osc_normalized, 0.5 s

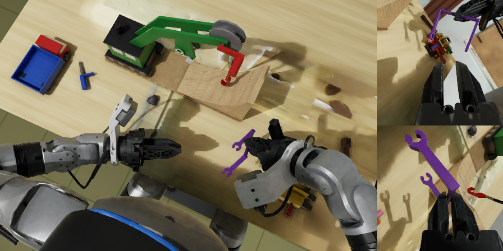R 232 -72 159, 12 61 -79, 48 66 58, 5. L 167 52 131, 43 -90 -6, -51 -30 81, 15. Camera 107 -5 712, 19 9 -98, 43 -90 0

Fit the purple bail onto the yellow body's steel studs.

[0.007, -0.216, -0.015, -0.323, -0.239, 0.094, 1.00, 0.110, -0.309, -0.084, 0.218, -0.120, -0.143, 0.65]
